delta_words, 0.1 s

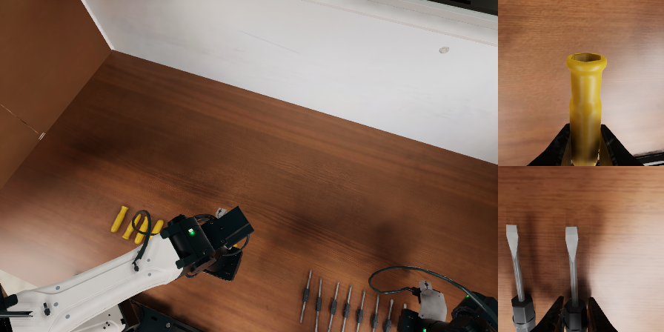R 373 754 -87, -2 100 1, 94 2 -35, 14. L -57 678 51, 18 98 -9, 92 -20 -33, 17. Camera 771, 0 91 41, 100 0 0

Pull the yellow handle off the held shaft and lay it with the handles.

R right 4 up 7 near 4 tipright 1 open 11 L left 55 down 41 away 18 tipaway 4 cw 1 tipleft 10 close 17
